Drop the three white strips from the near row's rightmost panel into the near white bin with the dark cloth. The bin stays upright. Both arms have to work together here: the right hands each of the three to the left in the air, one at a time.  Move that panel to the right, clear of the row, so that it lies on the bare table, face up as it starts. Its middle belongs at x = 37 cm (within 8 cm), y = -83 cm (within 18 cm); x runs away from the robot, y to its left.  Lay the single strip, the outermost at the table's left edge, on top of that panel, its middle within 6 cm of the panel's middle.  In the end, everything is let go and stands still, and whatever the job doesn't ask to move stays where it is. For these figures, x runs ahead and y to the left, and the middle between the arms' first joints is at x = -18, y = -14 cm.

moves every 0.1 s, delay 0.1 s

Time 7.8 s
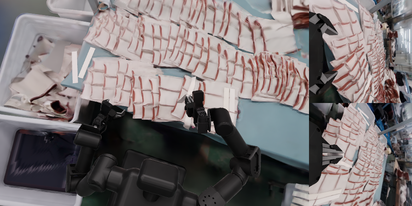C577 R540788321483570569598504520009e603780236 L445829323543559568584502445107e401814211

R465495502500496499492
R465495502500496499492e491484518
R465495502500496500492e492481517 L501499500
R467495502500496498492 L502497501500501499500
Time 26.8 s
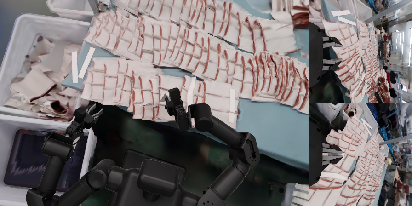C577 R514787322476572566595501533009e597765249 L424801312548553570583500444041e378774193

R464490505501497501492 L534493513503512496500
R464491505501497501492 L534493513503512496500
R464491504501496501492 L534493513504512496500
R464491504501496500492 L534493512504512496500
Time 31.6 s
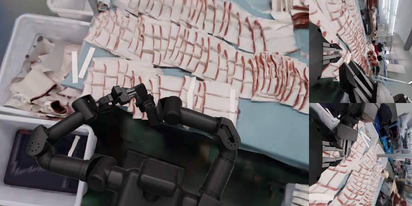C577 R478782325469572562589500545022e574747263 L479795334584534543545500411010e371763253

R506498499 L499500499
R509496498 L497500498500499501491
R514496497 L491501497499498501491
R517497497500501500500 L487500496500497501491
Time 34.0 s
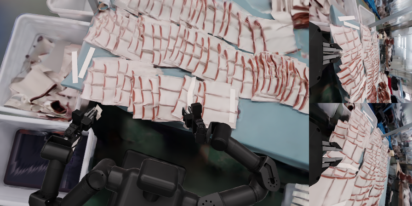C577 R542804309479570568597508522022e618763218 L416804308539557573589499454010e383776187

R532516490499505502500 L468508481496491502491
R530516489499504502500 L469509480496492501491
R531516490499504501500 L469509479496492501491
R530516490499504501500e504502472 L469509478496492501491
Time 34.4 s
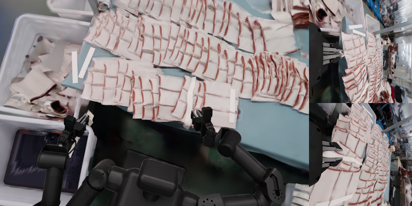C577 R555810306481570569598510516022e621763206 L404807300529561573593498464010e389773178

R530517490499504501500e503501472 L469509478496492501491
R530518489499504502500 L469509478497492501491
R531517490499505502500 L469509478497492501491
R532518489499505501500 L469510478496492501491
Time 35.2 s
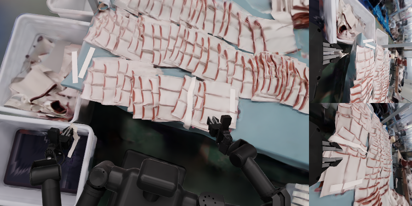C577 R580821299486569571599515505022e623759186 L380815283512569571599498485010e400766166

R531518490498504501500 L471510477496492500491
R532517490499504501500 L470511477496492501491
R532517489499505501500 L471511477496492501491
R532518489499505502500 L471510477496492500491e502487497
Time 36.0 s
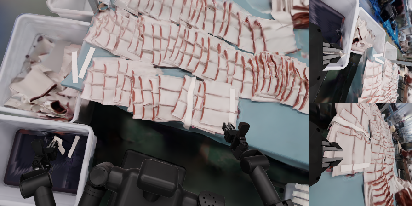C577 R604833292491570571598518494022e622755177 L358822267498576565600498506010e403761163

R515509495 L483506486497496501491
R510507495 L487505488498496500491
R509506496500501500500 L486506489498496500491e497489501
R509506496 L486506489498496500491e496487501
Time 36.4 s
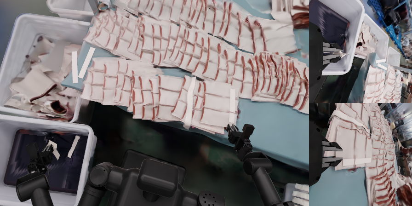C577 R612836290493570571598519491022e621755176 L349825260492579561599499514010e403760163

R506505497499501501500 L491504491
R504504498 L493503493499498500491
R503503498 L493502494
R502503498 L493502494499498500491
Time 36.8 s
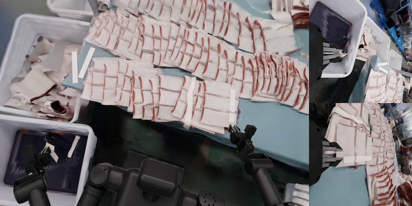C577 R615838289494570571597520489022e621755176 L346827257490580560599500517010e402756163

R501503498 L494502495e496489502
R501503498 L495502496499499500491e496487502
R501503498 L497502495
R500502498 L497502497499499500491
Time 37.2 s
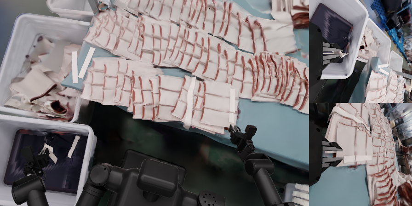C577 R615838289493570571597520490022e621755176 L344827256489580559598500519010e401754164

R499502499 L496502497
L495502496499499500491e497490502
L497501497e497490502
L499501497
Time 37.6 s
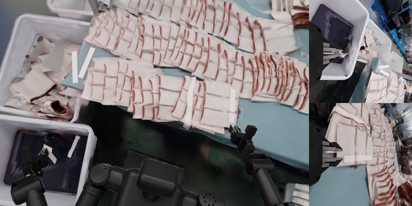C577 R615838289494570571597520489022e621755176 L342828255488580558598500520010e401752164

hold
hold
hold
R501503505 L499500500500499500536
R502506511 L500500500500499500536
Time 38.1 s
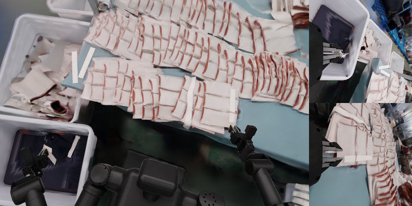C577 R615839289493570571597520489022e621755177 L342828254488581558598500520013e401751164

R503510519 L500500500500500500529
R504512526501501500500 L500499500500500500510e498490502
R503506519 Le497487503
R503505516 L499501498
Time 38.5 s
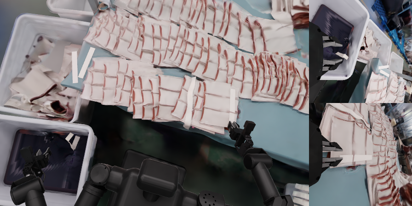C577 R616843296493570571597520489022e622760183 L342828255488581558598500520045e400750165

R504506517
R502506517
R502503512 Le496486504
R502503509 Le496484504
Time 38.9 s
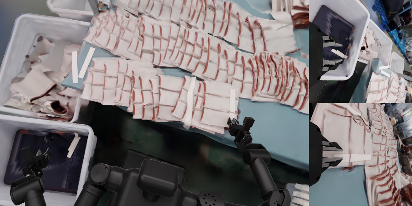C577 R617846302494570571597520489022e622764188 L342828255488581558598500520045e400748165

R502504508 L500501498
R502505507
R501504506
R501502504 Le496485505
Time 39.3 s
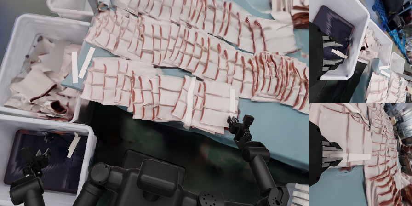C577 R617848304494570571597520489022e622766191 L342828254488581557598500520045e399745166

R501502502 Le496483506
R501504502 L500501497
R500505502
R500504500
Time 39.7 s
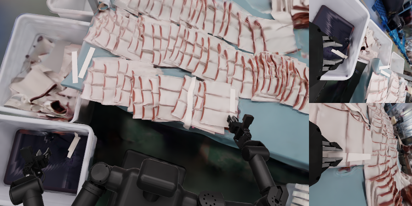C577 R618850306494570572597520489022e622767192 L342828254488581557598500520045e398741167

R500503500499500500478 Le496486506
R500503499499500500478 Le495483507
R499503499499500500488 L500501498
R500503498499500500492
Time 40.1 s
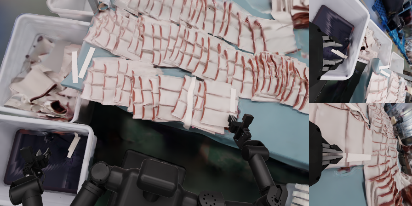C577 R618850306494570572597520489009e622768192 L342828254488581558598500520045e397738168

R500503498499500500492
R500502498499500500492
R500502498
R500502498
R500502498
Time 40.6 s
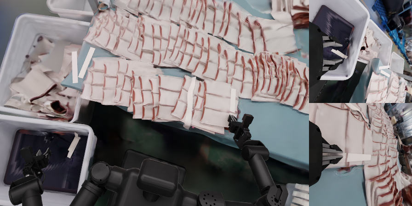C577 R618850306494570572597520489009e621768193 L342828254488581558598500520045e397738169

R500502498
R500502499
R500502499
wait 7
R500497500
R499492501
R499482503
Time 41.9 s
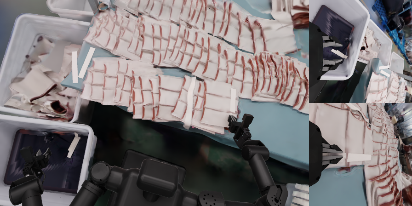C577 R618850306494571571597520488009e622767192 L342828254488581558598500520045e397737169

R499472507 Le497490505
R500461511503500500492 Le496487507
R500456513503500500492 L500502498
R500463511503500500492
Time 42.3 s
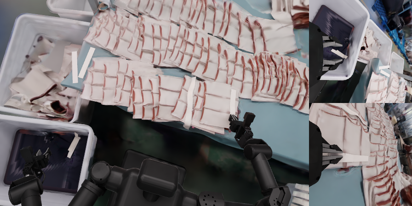C577 R617843306494572569597520488009e622765192 L342828254488581558598500520045e396735170

R499463512503500499492
R498461510 Le496487507
R498455513504499500492 Le495485509
R497456512504499499492 L500501498
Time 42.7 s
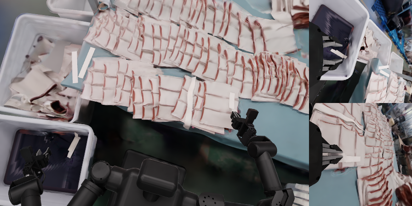C577 R616829309494572569597520488009e623761191 L342828255488581558598500520045e396733171

R494457511503499498492
R493463510503498499492
R490463511503497498492 L502499502e497488508
R486462510503497497492 L504498503501501500500e496486509
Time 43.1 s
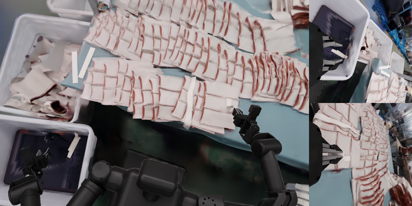C577 R613817311493572570598518490009e623758192 L342828255488581558598500521045e395731172

R489469510504498498492 L504500501
R486472508503497498492 L508498505501502500500
R480470507502495497492 L512496510501504500500
R475464509504494496492e500502510 L517494513502505500500e499489506
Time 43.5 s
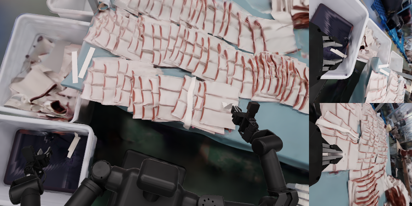C577 R608807313493572570599515495009e623757194 L345827256489580559598500518045e394728174

R476466508504495495492e499503511 L520492516503506500500e499488506
R472472507503495497492 L526492518503506499500
R471475507502495497492 L527491520503507499500
R471476507503495497492 L527489522504508500500
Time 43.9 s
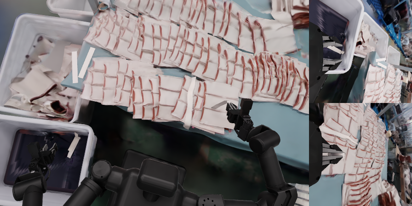C577 R598798314492571570600509502009e623758198 L354825263495578562599499510045e395725175

R469478507503495498492 L528489522504508500500
R467483506502495499492 L528489522504507500500e498491507
R465485506502496499492 L528489522504507500500e497490509
R465488506502496500492 L529490522504508499500
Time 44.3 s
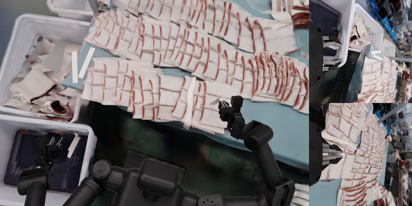C577 R585792316490571570599506508009e622758205 L365820271501574567600498500045e394724176

R464490506502496500492 L529489522504508499500
R464491506502497500492 L529489522504508500500
R463491505502496500492 L529489523504508500500
R464491505502496500492 L529490523504508499500
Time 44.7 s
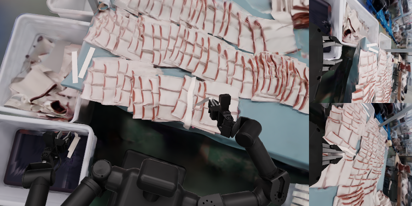C577 R573791317488571569599505513009e621759211 L375817279508571570600498490045e393723178

R464491505502496500492e491510522 L529489523504508499500
R463492505502496500492e490511524 L529489523505508499500
R462493504501497501492 L530489523505508499500
R463492504501497501492 L530489523504508500500e489500512
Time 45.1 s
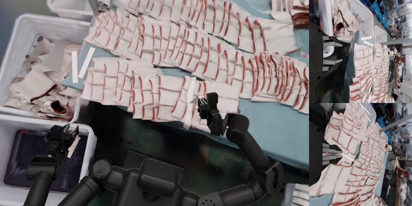C577 R557789319484571569598503519009e617762221 L387813288518567572598498478045e389724181

R463491505502496501492 L530489523504508500500
R464491505502496500492 L530489522504508499500
R464492504501497500492 L530489522504507499500
R464492504501497501492 L530489522505508499500
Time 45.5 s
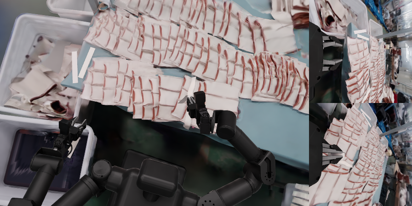C577 R542788320481571568597503524009e612764231 L399809297525563573595499468045e385725186

R464492505501497501492 L531490521504508499500
R464492505501497500492 L531490520504508498500
R464492505501497500492 L532490519504510498500e486513516
R465492505501497501492e479504522 L532490518504510497496
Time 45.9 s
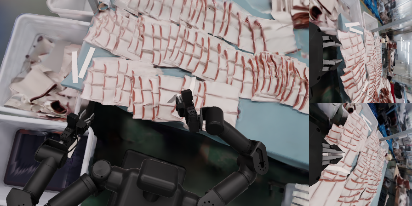C577 R530787321479571567596502528009e606764239 L409806304533559573591500459045e380727192

R465492505501497501492e478503521 L534489517505511497500
R464492504501497501492 L534491515504512497500
R464492504501497500492 L534491515504512496500
R464492504501497501492 L534491514504512496500
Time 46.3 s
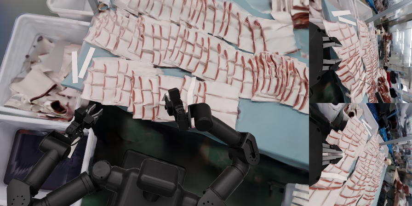C577 R514786322476571566594501533009e596764249 L424802312548553570583499444041e374733200

R464492504501497501492 L535492513504513496500
R465493505501497500492 L535492513504513496500
R465492505501497500492 L535491514504512496500e489519528
R465492505501497501492 L535491513504512496500e491520529
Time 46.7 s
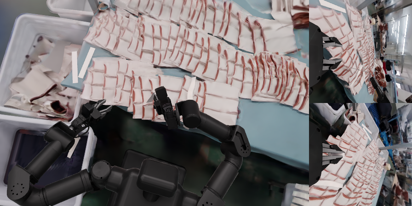C577 R499785323473572564592501538009e587763256 L438799317562547563572499430041e369738212

R466492505501498501492e478484513 L535491513504513495500
R468492504501498501492e480481512 L534493513504513495500
R472492504501498500492 L534492513504512496500
R477493504501498500492 L533493512503510497500
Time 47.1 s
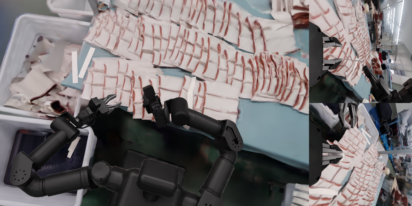C577 R486784324470572563591500542009e578758262 L451796322575540553558499419041e366745225

R481494503 L533494513503510497500
R487494503 L532497513503508497500
R490494502500500501492e496485502 L532497513502506497500
R495494503e501484500 L519498507501503498500
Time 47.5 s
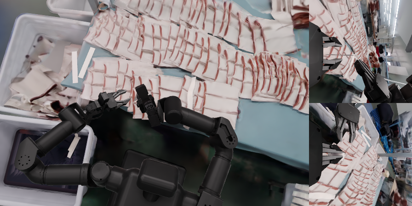C577 R479784324469572562590500544009e572756264 L464794327582536545548501412041e367750238

R499494503 L516499507
R500495502 L518501509500501499500
R500495502 L520500507
R500495502 L514500506
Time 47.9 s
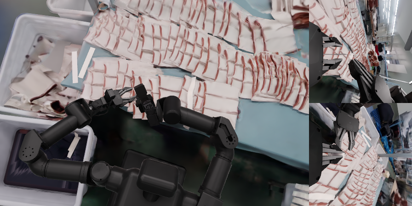C577 R478783325470572562590499545009e572752264 L471795331583535543545501411041e368752247

R500495502e504489499 L512500505
R499496501e504488499 L510501504
R501498501 L509500503
L506500502
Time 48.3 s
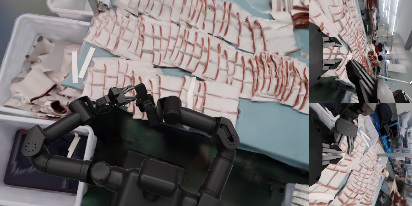C577 R479782325469572563590500544009e573750264 L475795333583535543545501411041e369754251

L505500502500501499460
L505500502500500499460
Re503490499 L507500501500500499472
Re503489499 L506500503500500500491
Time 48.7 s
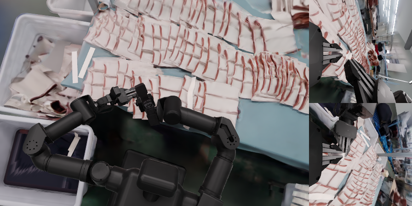C577 R479782326469571563590500544009e573750264 L477795333584535542545501410010e370754253

L504500503500500500491
R497499498 L503499502500500499491
R497499498 L502500502
R497499498 L502500502
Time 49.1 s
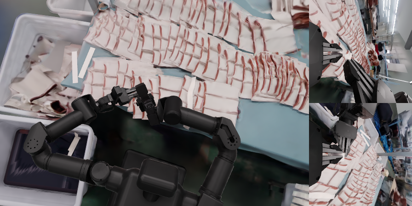C577 R479782326470572563590499543009e574748264 L479795334584535542544501410010e371755255

R497499497
R496499497
R496499497
R496499497
R496500497
R496500497
R496499497
R496499497
R496500497
R496500497
R496499497
R496499497500498501515
R496500497500498501515
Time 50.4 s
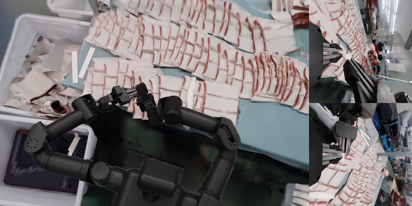C577 R479782326470571563590500543010e574748264 L479795334584535542544501410010e371755255

R498500498500499500512
R503500503
R502499503
R502500502
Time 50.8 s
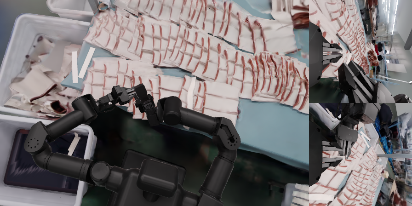C577 R478782325468572562589500545022e574747264 L479795335584534542545501411010e371755255

hold
hold
R502499500
R506497500 L498500499
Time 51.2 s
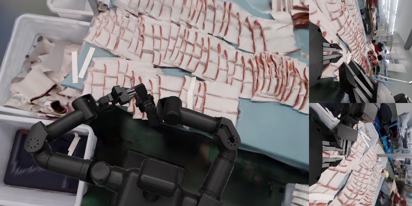C577 R478782325469571563590500545023e574747263 L479795334584534542545501411010e371755255

R509496499 L496501498500499500492
R514496499 L491502496499497501492
R518497499500501501500 L487503494499496501492
R524499502501502501537 L481503492498495502492
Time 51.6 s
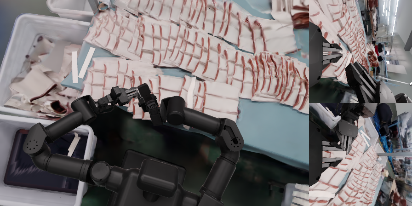C577 R483781325469571563590500544023e578747262 L477795334583535544547501412010e370754252

R526502502501502501537e522500490 L476504490498494502492
R529506504501502501526e522503488 L471504488498492503492
R531508506501503501508 L468506487497491503492
R532513507500504501500 L467506486497491503492
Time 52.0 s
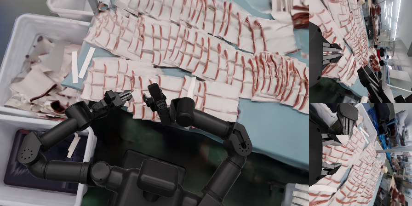C577 R494781327470569565591501541059e586748258 L467796330577538551555500417010e367751242

R530515508501504501500 L466506485497490503492
R530516509501504501500 L466506485496490503492
R530517508501504502500 L466506485496491503492
R531517508501505502500 L466505486497491503492
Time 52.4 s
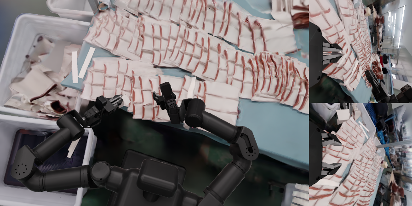C577 R507786331473567569593501536059e594752252 L453798324568544559566499425010e366746227

R531518508500505502500 L466506485497490503492e505495461
R530517508500504502500e514518486 L467506484497490503492e507497462
R531517508501504501500e513518486 L467504486497491502492
R531517508501505502500 L466504486497491503492
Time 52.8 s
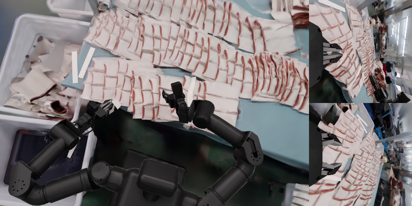C577 R518792334475566571595503531059e600757247 L441800319558548565575499434010e368743214

R530516509501505502500 L466505485497491503492
R530516508501504502500 L467506485497491503492
R531517509501504501500 L466506485497490503492
R532518509500505501500 L467506484497491502492
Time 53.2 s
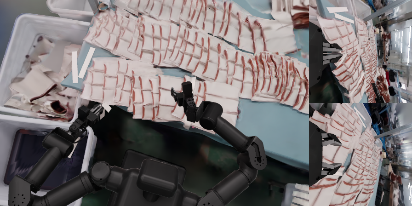C577 R532798339479563575597504524059e605762241 L425802313546553571584500446010e373739200

R531517509500505502500 L468507483496491502492
R532517509501505502500 L468508482496491502492
R532518508501505501500e506514487 L469509481496492502492e516499474
R532518508500505501500e505514488 L470510479496492501492e516501475
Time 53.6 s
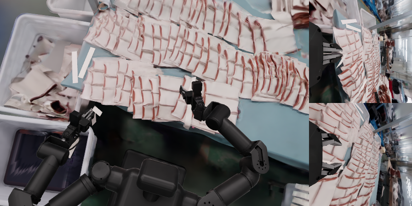C577 R545804343482561578598506518059e608764236 L412805306535558573590500457010e379735190

R531517508500504502500 L470508480497492501492
R532516509501505502500 L470509479496492501492
R532517509501505502500 L470510478496492501492
R531518509501505502500 L471511478496492500492
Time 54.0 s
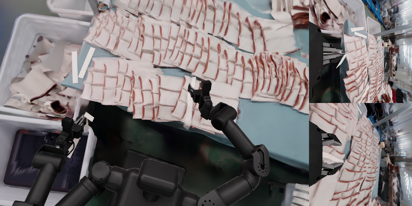C577 R557809347486559580599508512059e610768232 L400808298526562574594499467010e385734181

R532518509501505501500 L471511478496492500492
R532518508501505501500 L471510478496493501492
R532518508501505502500 L471510477496493501492
R532518508500504502500 L471510477496492501492
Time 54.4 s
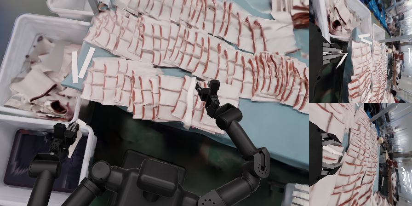C577 R568814351489557582599509507059e611770230 L390812291519566573597498476010e390732177

R532518508500505501500 L471511477496492500492
R532517509501505501500e497513497 L471511477496493500492
R530518508501504502500e496514498 L470510477496493501492
R530518508501505503500 L471510477496492501492
